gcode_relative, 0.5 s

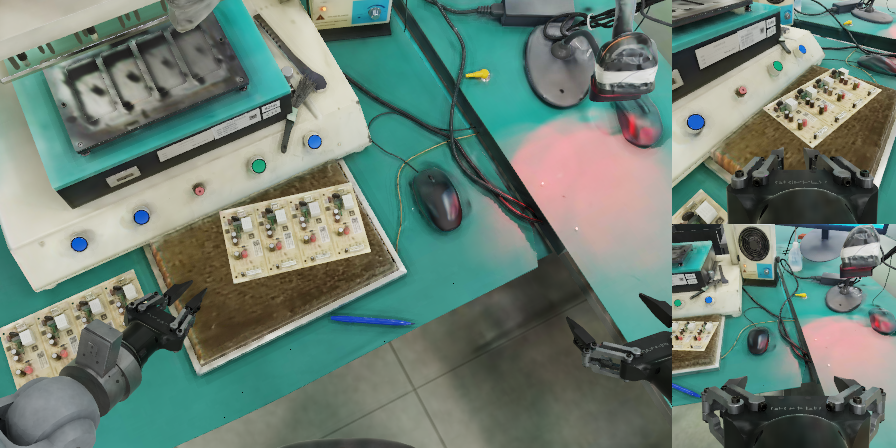R 290 -334 197, 76 25 -60, 28 -96 -4, 102. L 363 216 76, 69 -40 -61, -50 -87 0, 24. Camera 88 16 1037, 36 -1 -93, -3 -100 0

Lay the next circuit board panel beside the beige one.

T2 G91 G1 X22.9 Y-53.6 Z2.0 A0.2 B0.4 C-1.8 S24.0
